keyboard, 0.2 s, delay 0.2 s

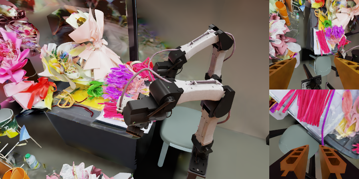R 153 827 840, -20 98 -6, -37 -2 93, 23. L -5 612 508, -40 75 53, 32 -43 85, 94. Camera 931, -1 68 73, 100 1 0

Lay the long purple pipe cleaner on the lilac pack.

R> f4 w4
